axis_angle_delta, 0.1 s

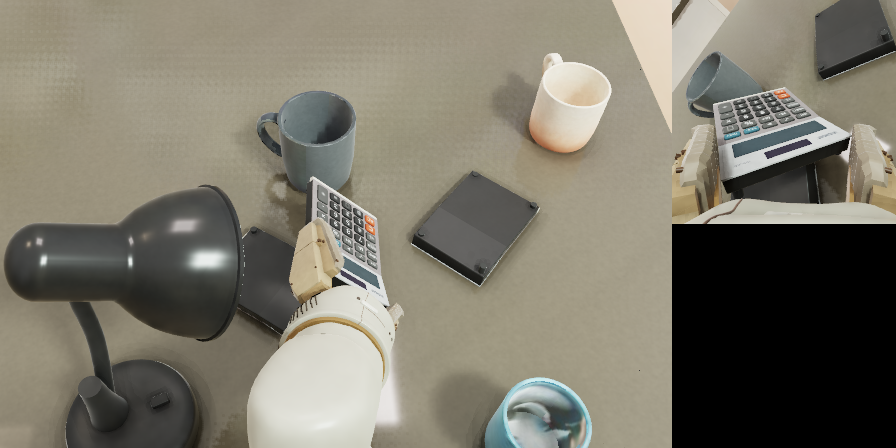R 518 -19 96, 83 -23 -50, -53 -59 -61, 107. Camera 159 32 671, 59 -6 -81, -10 -100 0

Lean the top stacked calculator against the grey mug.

position: 0.2 -1.4 0.7; rotation: 0.78 0.12 -0.62 9.7; gripper: 6.6
